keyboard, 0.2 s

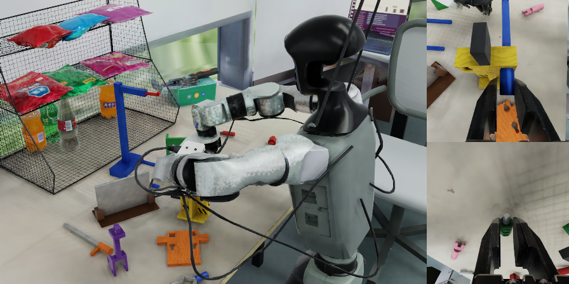R -3 681 1078, 12 99 3, -57 4 82, 15. L -38 606 864, 26 72 64, 93 -1 -37, 17. Camera 710, 0 49 87, 100 0 0

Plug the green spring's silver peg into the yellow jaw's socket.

R> f5 w1 i1 x15 L> x17
